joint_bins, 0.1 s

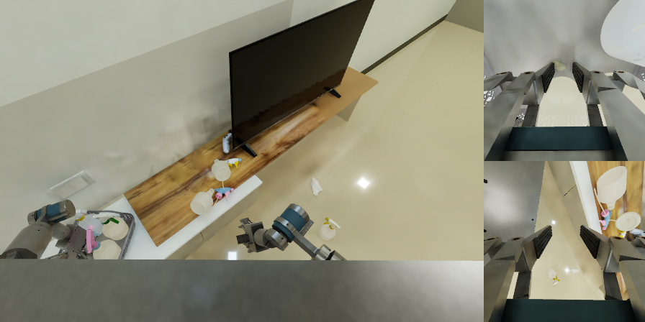R joints 115 -91 -139 -74 12 69 -59, 345 -10 159, 34 21 -92, 89 25 38, 53. L joints -103 -81 68 -42 -5 59 -60, 319 620 4, 0 -1 -100, 100 -8 0, 34. Torso joints 12. Base. Camera 53 0 1041, 59 0 -81, 0 -100 0

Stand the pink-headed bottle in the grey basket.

128 128 128 128 128 128 128 147 131 127 126 119 129 134 128 97 128 128 128 128
